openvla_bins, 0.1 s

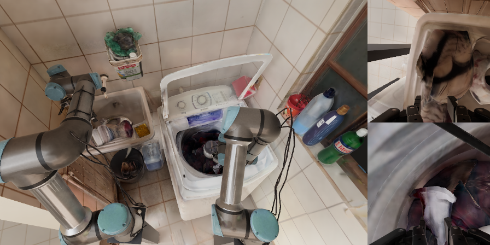R 264 299 1381, 5 68 73, -76 -45 47, 30. L -506 -26 1085, 27 69 67, -43 -54 73, 44. Camera 1737, 0 -56 -83

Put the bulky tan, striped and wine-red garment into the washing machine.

128 129 130 128 128 128 0 130 132 130 127 128 128 128
